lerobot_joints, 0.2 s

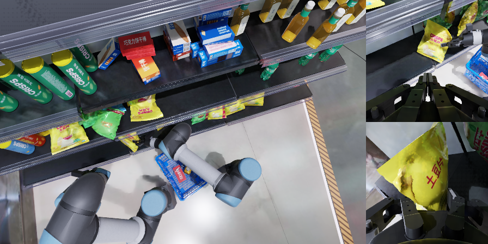R joints -147 13 67 -237 -69 29, 492 330 314, 52 77 -38, 52 -64 -57, 49. L joints -129 -65 137 -169 -128 78, 284 569 629, 53 -31 -78, -50 -87 0, 1. Camera 0 104 1894, 31 -10 -95, -31 -95 0
{"right_j1.pos": -147.0, "right_j2.pos": 13.5, "right_j3.pos": 67.0, "right_j4.pos": -236.9, "right_j5.pos": -68.8, "right_j6.pos": 28.6, "right_grip.pos": 58, "left_j1.pos": -129.3, "left_j2.pos": -64.7, "left_j3.pos": 136.6, "left_j4.pos": -169.0, "left_j5.pos": -127.6, "left_j6.pos": 78.2, "left_grip.pos": 1}

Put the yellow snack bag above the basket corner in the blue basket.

{"right_j1.pos": -147.0, "right_j2.pos": 13.2, "right_j3.pos": 67.0, "right_j4.pos": -236.9, "right_j5.pos": -68.8, "right_j6.pos": 28.6, "right_grip.pos": 58, "left_j1.pos": -129.3, "left_j2.pos": -64.7, "left_j3.pos": 136.6, "left_j4.pos": -169.0, "left_j5.pos": -127.6, "left_j6.pos": 78.2, "left_grip.pos": 0}
